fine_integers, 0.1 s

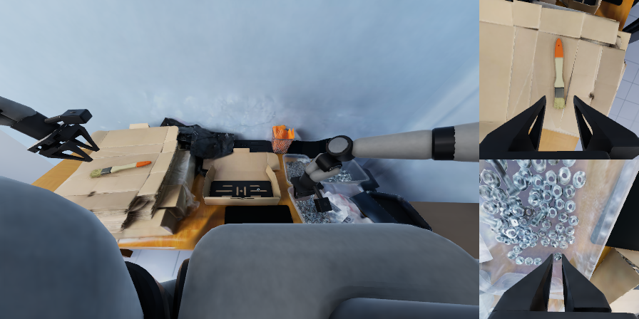R 341 -176 15, -2 9 -100, -23 97 9, 14. L 367 524 231, 11 -35 -93, -96 -29 0, 47. Base. Camera 63 61 515, 70 0 -72, 0 -100 0
34062,-17567,1486,3637,-31044,-1444,1435,36671,52371,23137,23244,-17151,4352,4693,0,0,0

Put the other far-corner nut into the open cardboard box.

34050,-17503,1633,3632,-31036,-1448,454,36672,52371,23135,23226,-17169,4354,4812,0,0,-6
